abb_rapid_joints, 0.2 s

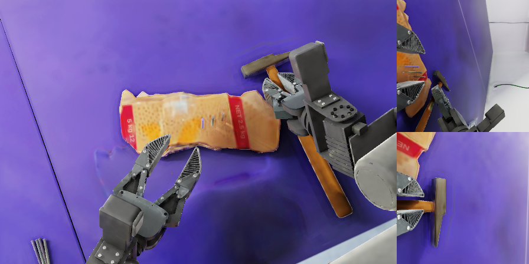R joints 16 -10 3 -125 -17 58 -14, 430 -230 25, 71 -1 -70, 2 -100 4, 21. L joints -15 54 -68 -117 34 -3 13, 358 -8 123, 62 -74 -26, -77 -64 1, 44. Camera 152 52 847, 29 -13 -95, -40 -92 0
T_ROB_R: MoveAbsJ [15.9,-9.5,3.4,-124.8,-16.9,57.5,-14.1], vmax, fine, tool0;
T_ROB_R: g_MoveTo 20.9;
T_ROB_L: MoveAbsJ [-15.4,54.3,-67.6,-117.3,33.9,-3.4,12.8], vmax, fine, tool0;
T_ROB_L: g_MoveTo 44.3;

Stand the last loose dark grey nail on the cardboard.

T_ROB_R: MoveAbsJ [15.6,-10.0,3.9,-124.5,-17.4,57.0,-14.3], vmax, fine, tool0;
T_ROB_R: g_MoveTo 0.0;
T_ROB_L: MoveAbsJ [-15.4,54.4,-67.6,-117.5,33.9,-3.4,13.0], vmax, fine, tool0;
T_ROB_L: g_MoveTo 44.6;
